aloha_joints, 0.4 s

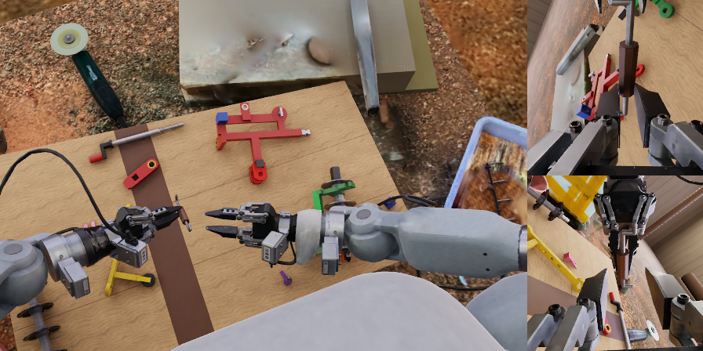R joints -53 39 -37 99 -29 23 21, 333 26 313, 45 89 -7, 55 -22 81, 33. L joints -2 -27 83 -94 15 -35 -7, 379 82 295, 15 -89 -43, -56 28 -78, 12. Camera 101 9 1213, 30 -11 -95, -35 -94 0
[-0.033, -0.472, 1.443, -1.642, 0.263, -0.604, -0.122, 0.12, -0.924, 0.676, -0.651, 1.735, -0.503, 0.395, 0.358, 0.33]

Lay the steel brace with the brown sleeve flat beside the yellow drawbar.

[-0.036, -0.473, 1.442, -1.643, 0.261, -0.606, -0.119, 0.00, -0.921, 0.697, -0.652, 1.727, -0.493, 0.386, 0.351, 0.27]
